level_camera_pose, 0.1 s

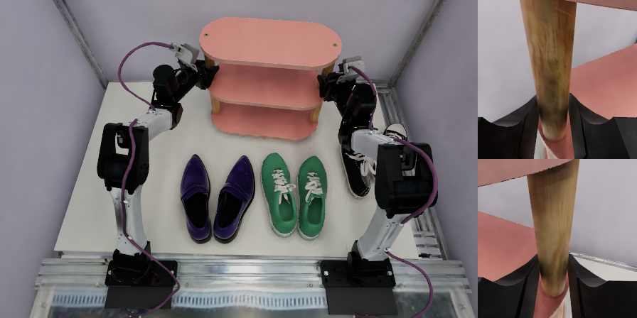R 253 702 707, -27 -9 96, 96 0 27, 30. L -102 704 763, 63 -12 77, 77 0 -63, 29. Camera 947, -2 86 51, 100 2 0
R563675427473491596596500527030 L475676441563488577577500437029

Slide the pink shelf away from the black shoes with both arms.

R551677430460492591592501540000 L462676437553490584585499447000
